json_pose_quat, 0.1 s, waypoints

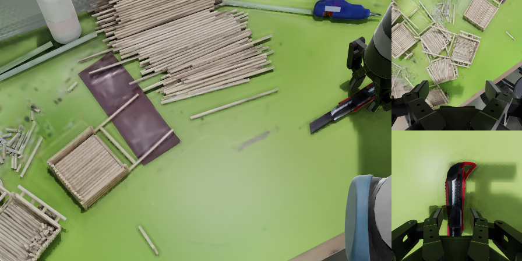R 306 -351 26, 0 0 -100, -100 -10 0, 42. L 325 322 306, -2 3 -100, -66 -75 -1, 85. Camera 52 106 792, 38 -18 -91, -43 -90 0
{"right": {"position": [0.306, -0.351, 0.026], "rotation": [0.000, 0.741, -0.671, -0.002], "gripper": 0.042}, "left": {"position": [0.325, 0.322, 0.306], "rotation": [0.009, -0.936, 0.352, 0.013], "gripper": 0.085}}

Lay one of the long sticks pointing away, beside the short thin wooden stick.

{"right": {"position": [0.306, -0.351, 0.056], "rotation": [0.000, 0.741, -0.672, -0.001], "gripper": 0.019}}
